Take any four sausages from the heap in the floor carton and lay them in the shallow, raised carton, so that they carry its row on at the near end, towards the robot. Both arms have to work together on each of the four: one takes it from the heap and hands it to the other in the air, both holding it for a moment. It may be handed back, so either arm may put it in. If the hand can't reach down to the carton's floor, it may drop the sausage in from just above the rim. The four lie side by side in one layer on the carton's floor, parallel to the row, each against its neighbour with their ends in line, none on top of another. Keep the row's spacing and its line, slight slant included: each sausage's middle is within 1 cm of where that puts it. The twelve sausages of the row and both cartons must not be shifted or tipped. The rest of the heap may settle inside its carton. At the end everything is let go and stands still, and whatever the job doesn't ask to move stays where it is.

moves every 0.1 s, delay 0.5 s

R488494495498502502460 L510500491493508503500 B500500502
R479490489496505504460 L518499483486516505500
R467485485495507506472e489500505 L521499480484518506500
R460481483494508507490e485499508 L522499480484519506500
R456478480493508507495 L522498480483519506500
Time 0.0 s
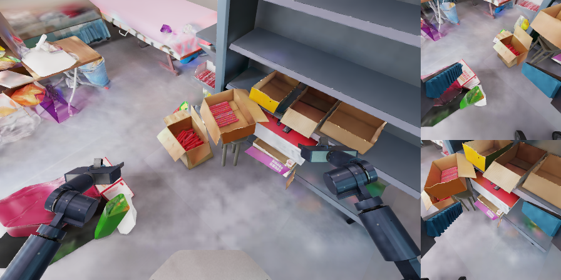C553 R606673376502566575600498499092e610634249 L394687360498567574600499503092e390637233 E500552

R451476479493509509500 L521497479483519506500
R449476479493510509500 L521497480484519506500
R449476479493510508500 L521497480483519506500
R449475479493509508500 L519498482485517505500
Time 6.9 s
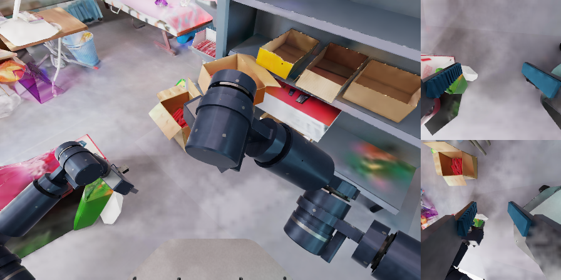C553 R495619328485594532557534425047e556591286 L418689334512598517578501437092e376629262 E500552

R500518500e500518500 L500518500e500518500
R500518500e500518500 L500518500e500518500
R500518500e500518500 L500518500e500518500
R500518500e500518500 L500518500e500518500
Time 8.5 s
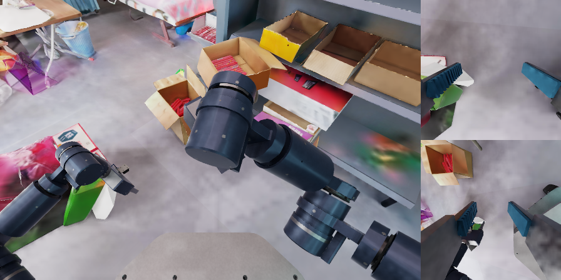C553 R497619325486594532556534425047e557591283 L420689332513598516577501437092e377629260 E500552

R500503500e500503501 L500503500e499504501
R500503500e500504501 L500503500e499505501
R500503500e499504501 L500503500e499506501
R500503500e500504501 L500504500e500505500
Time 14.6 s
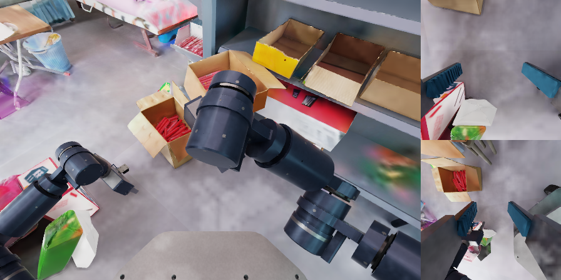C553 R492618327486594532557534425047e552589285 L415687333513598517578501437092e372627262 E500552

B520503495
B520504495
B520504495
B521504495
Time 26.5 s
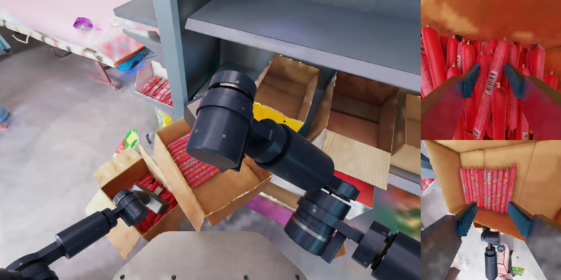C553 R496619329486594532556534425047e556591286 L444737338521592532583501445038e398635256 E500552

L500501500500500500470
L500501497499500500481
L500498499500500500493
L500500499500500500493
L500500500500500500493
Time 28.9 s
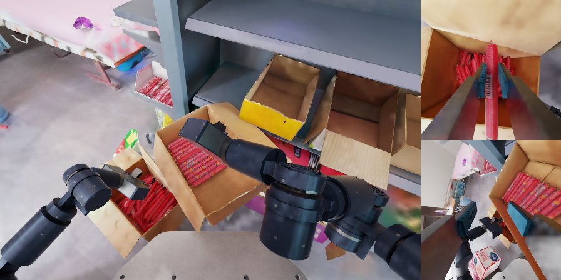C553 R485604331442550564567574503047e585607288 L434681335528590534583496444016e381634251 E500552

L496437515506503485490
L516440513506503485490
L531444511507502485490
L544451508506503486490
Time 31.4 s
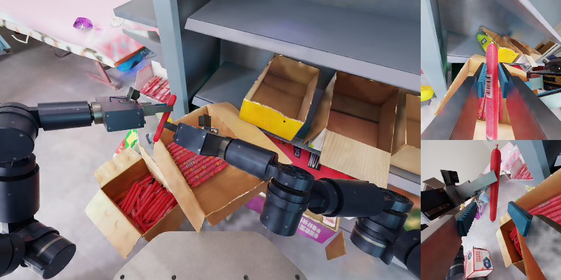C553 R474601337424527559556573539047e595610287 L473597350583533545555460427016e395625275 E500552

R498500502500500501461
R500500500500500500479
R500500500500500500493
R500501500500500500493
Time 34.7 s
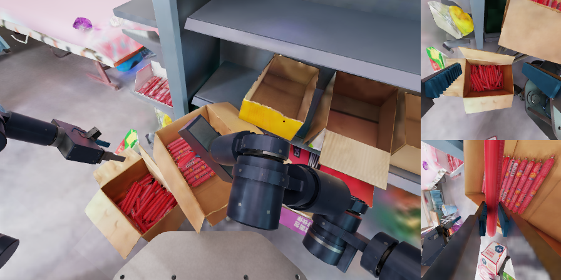C553 R490620327465580548565558450015e568604284 L423641340543586528574485434092e364617271 E500552

R505511496494504499490e505496506 L502544494497500507500
R501503499e508495509 L502538495498500506500
L502531496498500505500
L502526497498500504500
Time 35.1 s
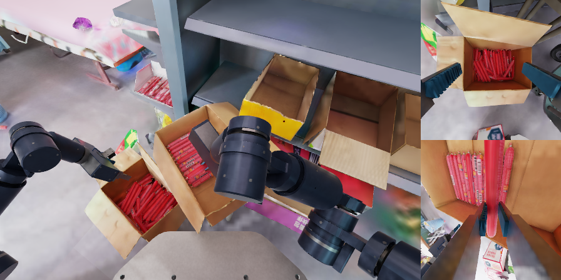C553 R498633323479593530556536425015e566603284 L420669337524595521576495435092e367622267 E500552

L501514499
L500503500
hold
hold
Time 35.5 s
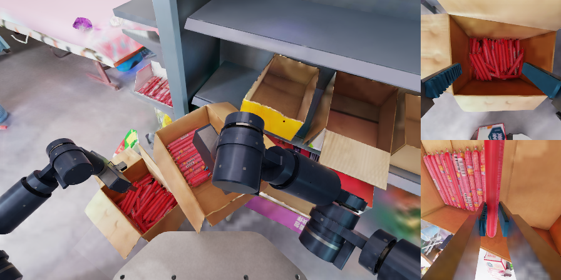C553 R499636321481595525553531421015e566602285 L420684335516597517576499435092e371625265 E500552

R502509499496500497490 L502512491499498506460
R503519499493501495490 L504523482498495512460
R503520499492501495490 L506534473498493517463
R503518499493501496490 L507541469498492520481
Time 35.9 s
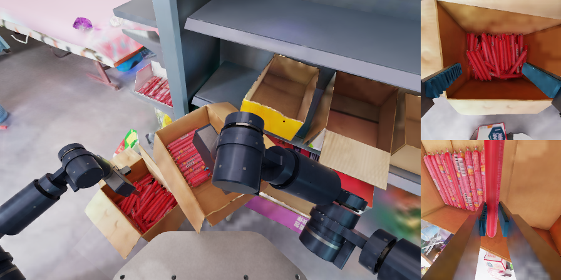C553 R499636321481595525553531421015e566602285 L421689334513598516576500435092e374627265 E500552

R502514499494501497490 L505543474497494517492
R501511499495500497490e500491507 L501543481498496513500
R500506500498500498514e503492507 L497539490499497508500
R501501501500500499511 L495535495499498505500e517504494
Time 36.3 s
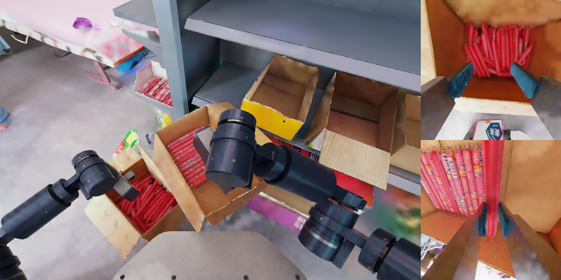C553 R500641321486597519554523419015e566601285 L422696329500599515579509440051e379629264 E500552

R498501505500500500520 L495527499e513503495
R494503509500500500516 L496522500
R494502510500500500508 L497512501
R495501508 L499503501
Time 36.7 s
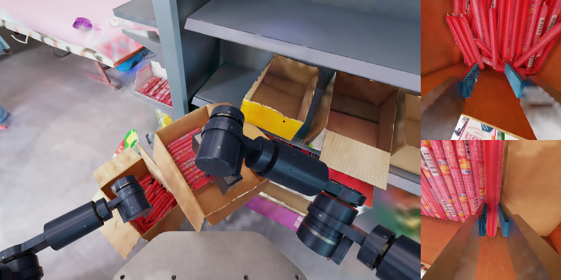C553 R500647320490599511554514417019e564598286 L422714319477597511580525446039e392633262 E500552

R497501504
hold
R499489500501500500500
R498478501503500501500
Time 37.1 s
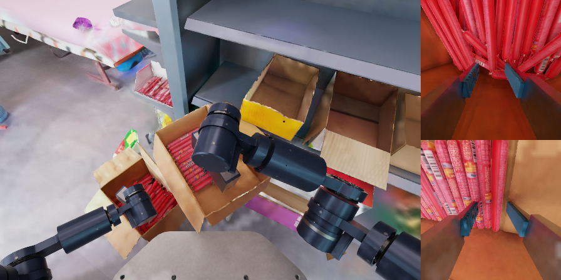C553 R499648324491599511554514417045e564596288 L420725319473596510580528447039e396633261 E500552

R500469501508499502500
R502465501512499502500e508498506
R504469501513499502500
R505474501513499502500
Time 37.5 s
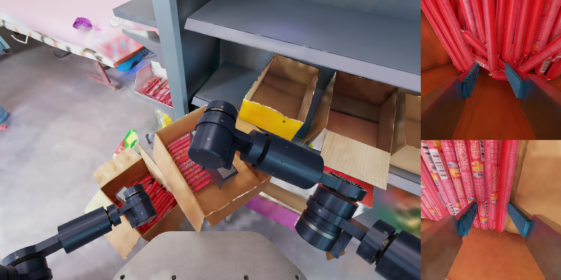C553 R498646325491599511554514417046e563594288 L420725319474596510580528447039e396633261 E500552

R504487501508500501500
R501498501
hold
hold
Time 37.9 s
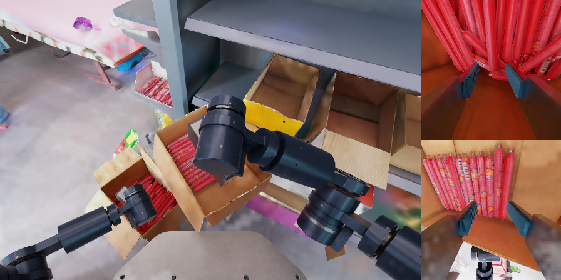C553 R498632325487596526554528421046e564593290 L420725319474596510580528447039e396633261 E500552

hold
L499503501499499498500
L499506502498497496500
L499508502498496496500
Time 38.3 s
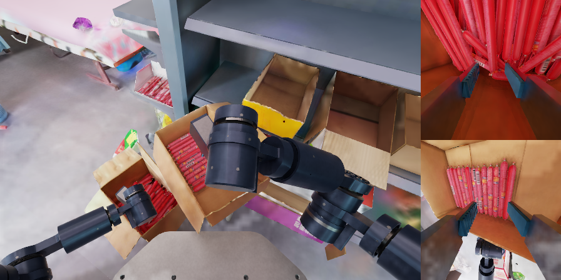C553 R499629325487594533554535423046e566593290 L420725319474596510580528447039e396633261 E500552

L499508503498496496500
L499508504498496496500
L499508504498495496500
L499507503498496496500
L499507503498496496500
L499506502499497497500
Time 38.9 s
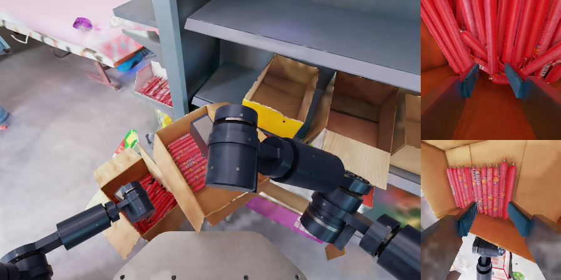C553 R499629325487594533554535423046e566593290 L420727320478597507584523450039e396633262 E500552

L500505501
L499504500
L499504500
L499505500
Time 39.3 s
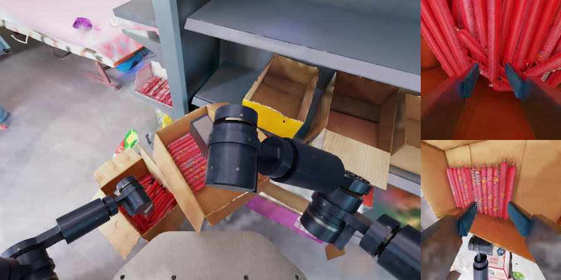C553 R499629325487594533554535423046e566593290 L419731322484599502588515455039e396632265 E500552

L500504500
L500504500
L499505500
L499504500
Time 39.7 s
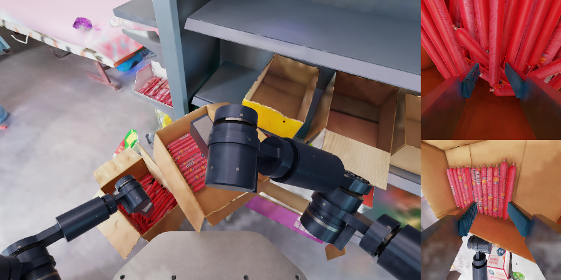C553 R499629325487594533554535423046e566593290 L419733322485599502589514456039e396631265 E500552

L500504500
L500503500
hold
L500500499500500500469
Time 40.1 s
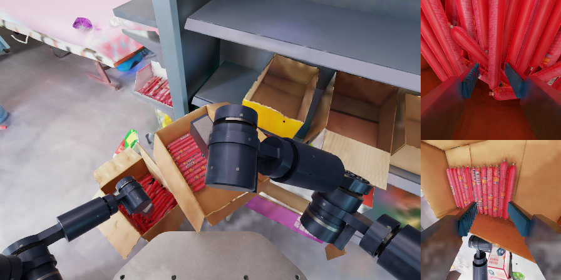C553 R499629325487594533554535423046e566593290 L419734322485599502589514456039e396631266 E500552

L500500499500500500469
L500500500500501500485
L500501499499500500493
L500500500499500500493
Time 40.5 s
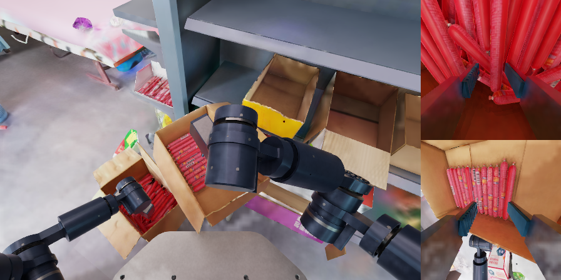C553 R499629325487594533554535423046e566593290 L419735322485599502589514456039e397631266 E500552

L500500500500500500492
hold
hold
hold
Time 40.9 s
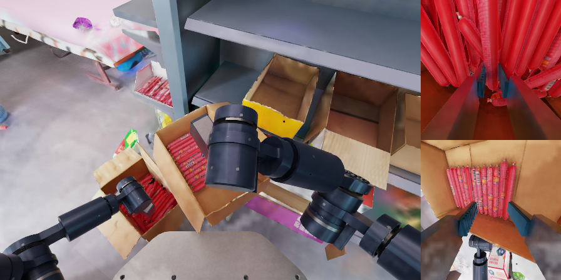C553 R499629325487594533554535423046e566593290 L420735322486599502589514456016e397631266 E500552

hold
R500486501507494502500 L500488500
R498472502514487504500 L501477499
R495470504518485504500 L501464499
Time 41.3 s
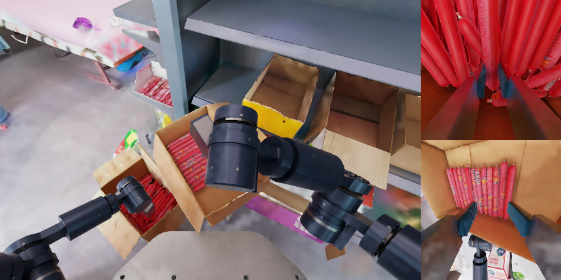C553 R499629325487594533554535423046e567594291 L420735322486599502589514456016e396631266 E500552

R493471506520484505500 L500454499
R491473508520484505500e516513499 L500446500
R489476509519484505500e515515497 L500440500
R485478508519484505500 L500438501501501499490
R486480510519484505500 L500438504502501497490
R485481511520484505500e525516496 L500438507502502494490
